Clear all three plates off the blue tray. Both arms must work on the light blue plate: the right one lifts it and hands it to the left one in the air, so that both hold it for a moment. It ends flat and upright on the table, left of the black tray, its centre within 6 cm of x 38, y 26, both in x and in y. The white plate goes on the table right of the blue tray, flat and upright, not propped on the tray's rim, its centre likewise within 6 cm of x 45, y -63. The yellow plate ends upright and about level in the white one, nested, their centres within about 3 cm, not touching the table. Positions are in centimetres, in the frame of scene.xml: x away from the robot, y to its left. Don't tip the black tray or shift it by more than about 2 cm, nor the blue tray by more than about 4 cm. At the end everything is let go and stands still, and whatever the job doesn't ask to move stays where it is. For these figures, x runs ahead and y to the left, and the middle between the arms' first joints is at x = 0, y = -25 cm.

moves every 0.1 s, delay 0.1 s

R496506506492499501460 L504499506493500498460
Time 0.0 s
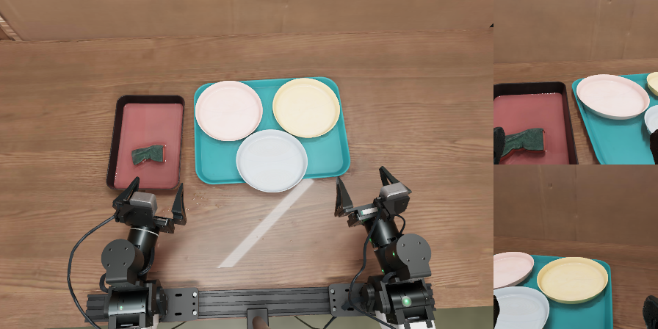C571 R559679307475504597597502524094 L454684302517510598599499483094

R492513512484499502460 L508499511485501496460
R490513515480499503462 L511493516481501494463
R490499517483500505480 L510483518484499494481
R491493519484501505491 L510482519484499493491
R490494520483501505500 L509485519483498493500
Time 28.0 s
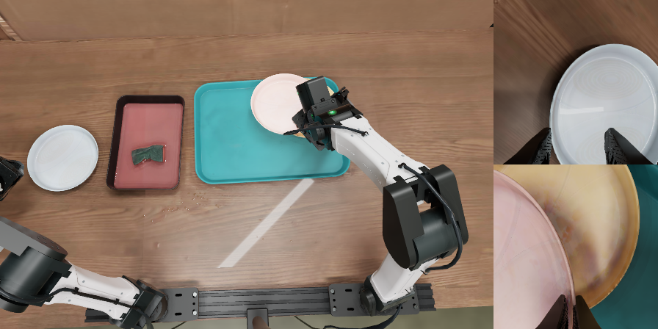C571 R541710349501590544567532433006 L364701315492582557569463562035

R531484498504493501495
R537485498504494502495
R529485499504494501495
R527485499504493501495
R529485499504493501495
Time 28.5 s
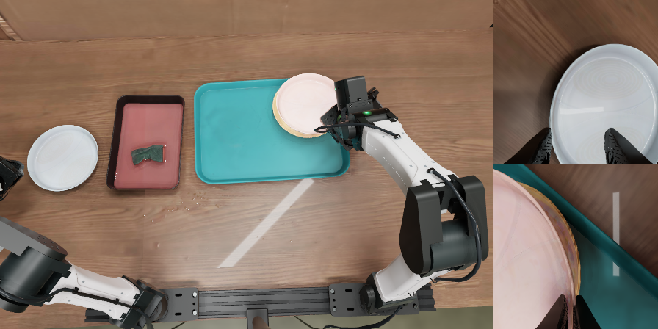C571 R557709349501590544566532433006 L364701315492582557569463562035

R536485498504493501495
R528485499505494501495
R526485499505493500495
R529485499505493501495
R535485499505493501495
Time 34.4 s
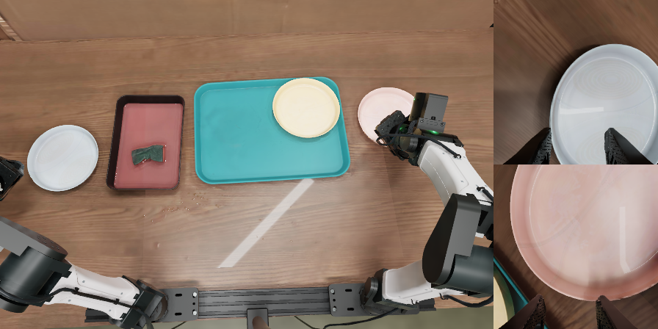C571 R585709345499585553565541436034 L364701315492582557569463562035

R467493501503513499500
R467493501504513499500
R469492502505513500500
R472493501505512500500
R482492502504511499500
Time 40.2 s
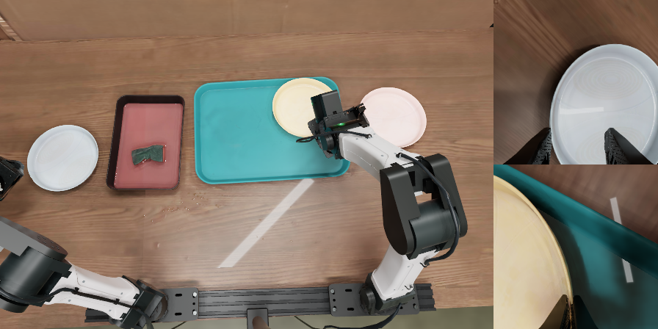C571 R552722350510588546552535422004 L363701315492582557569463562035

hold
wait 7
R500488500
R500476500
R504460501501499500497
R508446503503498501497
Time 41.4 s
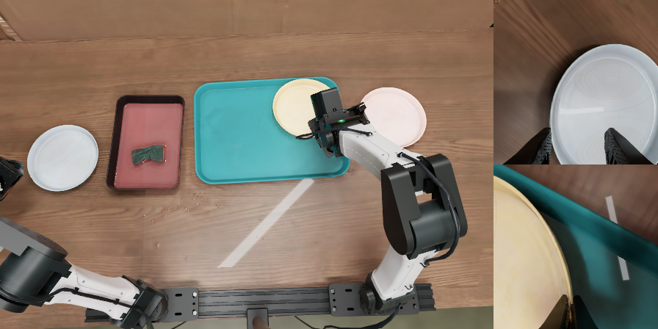C571 R552721349511589543552532421004 L363701315492582557569463562035

R520449509506495502497
R531458515508491503497
R540472510506488501497
R540482507504485501497
R537485505504483501497
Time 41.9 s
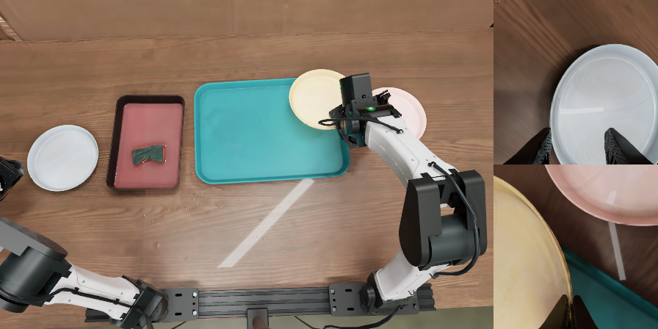C571 R564710351509590543554532422004 L363701315492582557569463562035

R536487504504482501497
R535489503504482501497
R535489504504482501497
R535490506505482501497
R535490508505481501497
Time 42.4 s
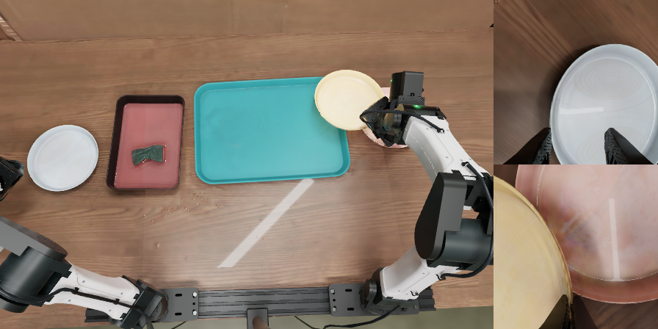C571 R583710352503590543563532429004 L363701315492582557569463562035

R534493508504481501497
R530497507503482501497
R520497506503485501497
R515496506503486502497
R512495506503487502497
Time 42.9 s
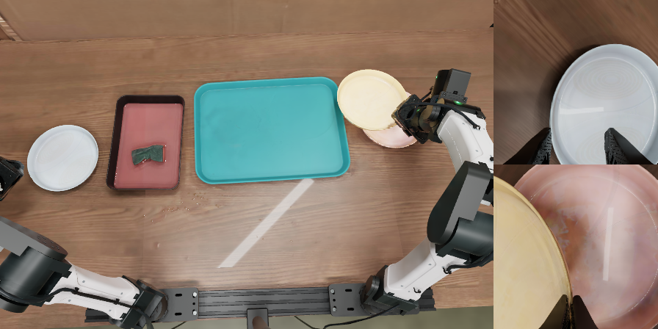C571 R598709353497590544572533439004 L363701315492582557569463562035

R513495506504489502497
R511496505504491501497
R508496504503492502497
R507495504503493502497
R507495504503493502497
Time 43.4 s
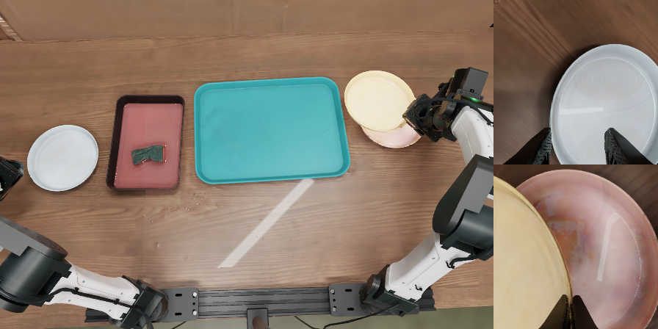C571 R604710354493590544577533445004 L363701315492582557569463562035

R507495504503494502497
R506496504503494502497
R504496504503495502497
R502495503503495502497
R499495503503496502497
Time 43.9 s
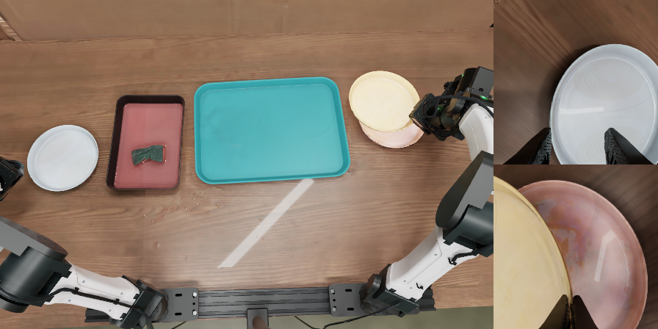C571 R607710354491590543578533447004 L363701315492582557569463562035

R499495503504497502497
R499495503503497502497
R499496503503497502497
R499496503503498501497
R499497502
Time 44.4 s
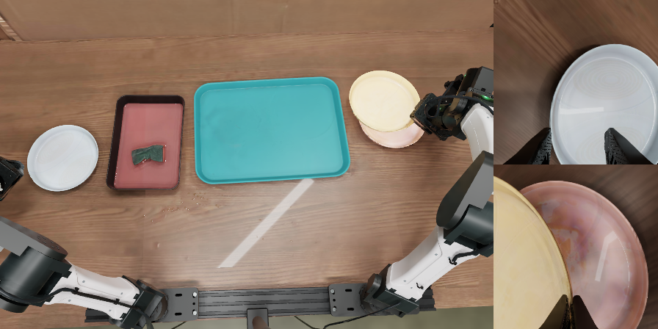C571 R607709354490589544579534449004 L363701315492582557569463562035

R499497502
R500498501
hold
hold
hold
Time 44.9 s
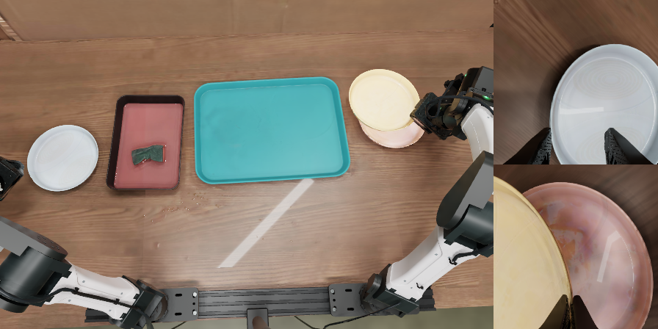C571 R607709355488588545579536451004 L363701315492582557569463562035

hold
R511503493
R520506488
R524509484
R518512484
R506512488498497500497
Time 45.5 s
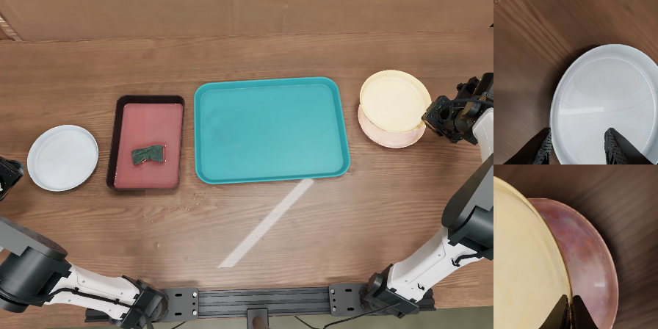C571 R615708353490587547579536450004 L363701315492582557569463562035

R498518491497497501497
R495522492496498502497
R495525491496499502497
R495527490495499503497
R495526489495499503497
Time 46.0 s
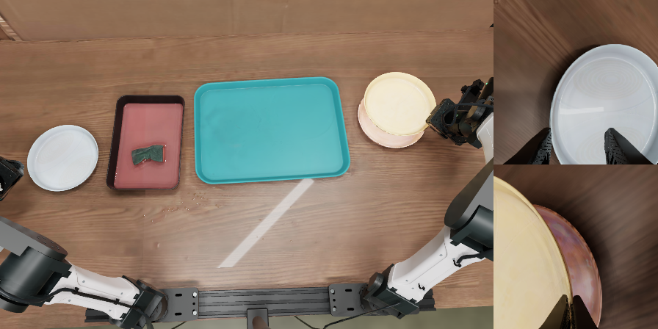C571 R617710352491587549580535452004 L363701315492582557569463562035

R496525490495500503497
R496524490496500502497
R495523490496500502497
R495521489495500503497
R495519490495500503497
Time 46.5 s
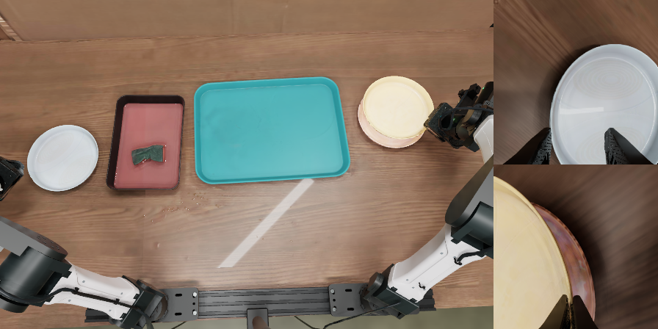C571 R617714352491587549580535452004 L363701315492582557569463562035

R495517491495500503497
R494515491496500502497
R495515491496499502497
R494515491496499502497
R495512493496500502497
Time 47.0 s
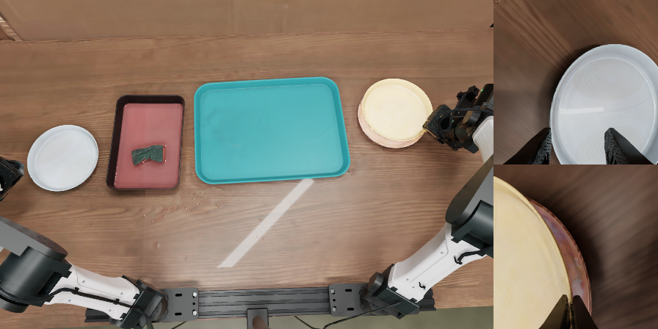C571 R617715351491588547580535452004 L363701315492582557569463562035

R497508495497500502497
R498504497
R498502498
hold
hold
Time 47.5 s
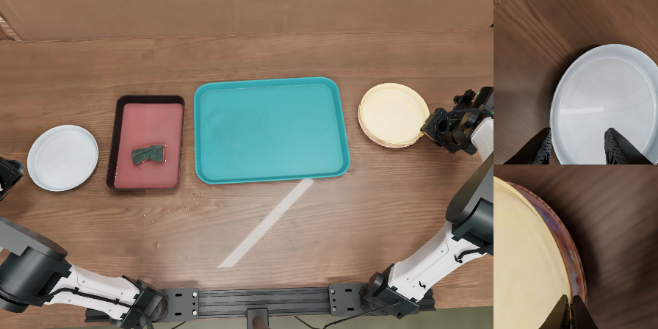C571 R616718350489589545580535451004 L363701315492582557569463562035

R499501499500500500532
R500500500500500500532
R500500500500500500520
hold
hold
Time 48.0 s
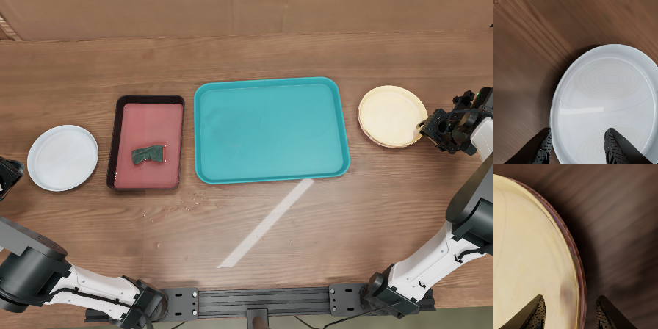C571 R616718349489589545580535451034 L363701315492582557569463562035

hold
R501491501502500499500
R501483501503500498500
R501471501506500497500
R501459501508500495500
R502448502511500494500
R502444503511500494500
R501452501509500495500
R501458501508500495500
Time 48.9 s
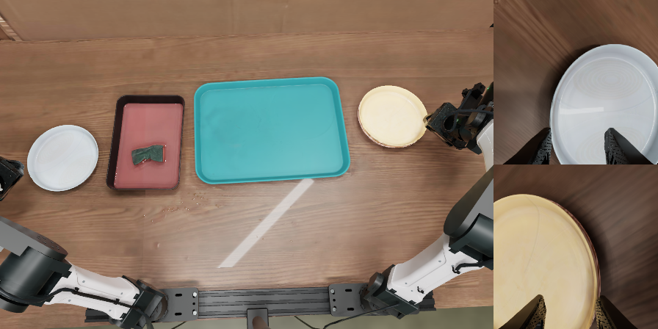C571 R616707350492585551581535454034 L363701315492582557569463562035

R502468502507500496500
R502475502506500497500
R502480502505500497500
R502482501504501498500
R502482501504501498500
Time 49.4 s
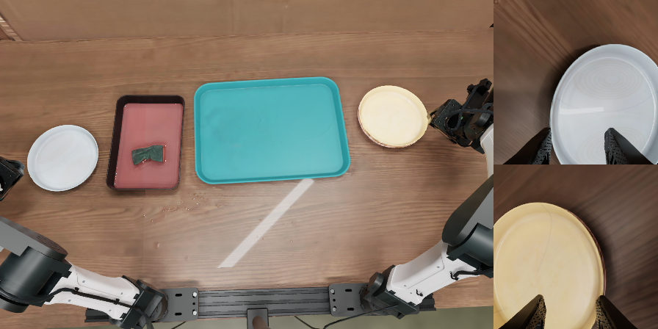C571 R616702350493584554582536455034 L363701315492582557569463562035

R503482501504501497500
R502485501503501498500
R502491501
R502497501
R502499501
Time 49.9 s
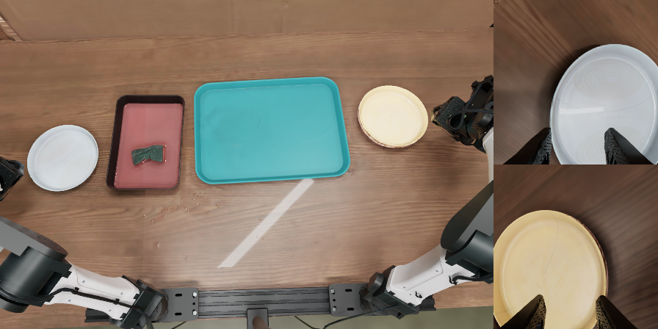C571 R616698350495582557582536456034 L363701315492582557569463562035

R501499501
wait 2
R501499501
R501498501
R501499501
R502498501
R502498502
R502498501
R501500500
hold
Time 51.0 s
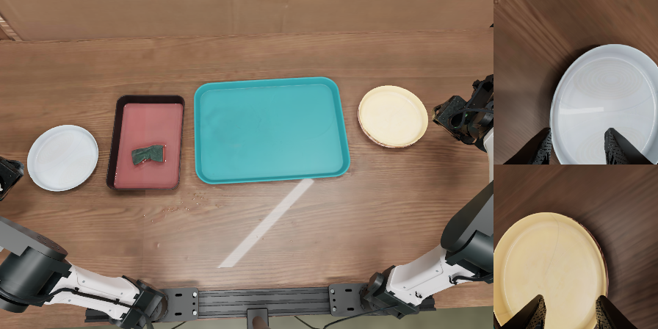C571 R616697350495582557582536456034 L363701315492582557569463562035

hold
hold
hold
hold
hold
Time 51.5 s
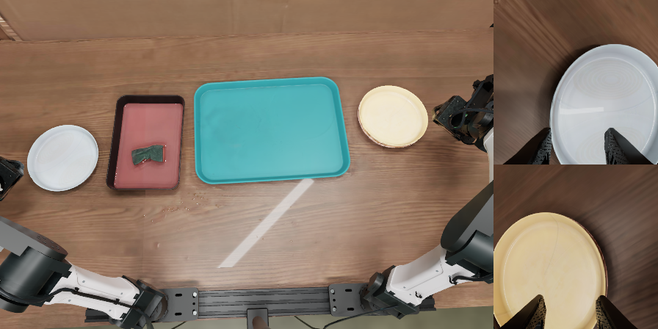C571 R616697350495582557582535455034 L363701315492582557569463562035

hold
hold
hold
hold
hold
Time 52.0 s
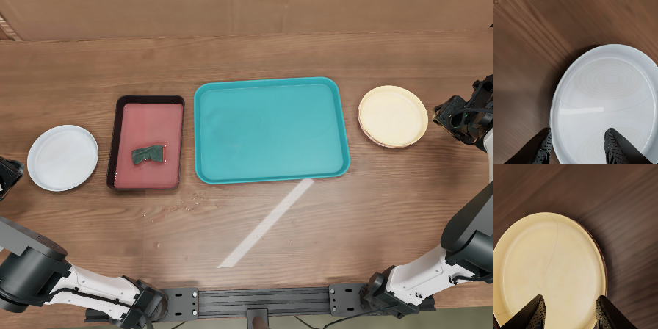C571 R616697350495582557582535455034 L363701315492582557569463562035

hold
hold
hold
hold
hold
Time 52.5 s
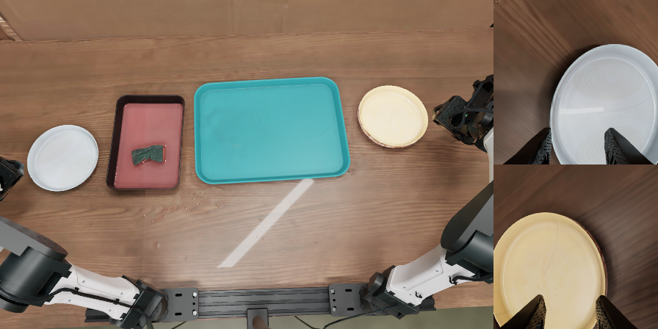C571 R616697350495582557582535455034 L363701315492582557569463562035

done
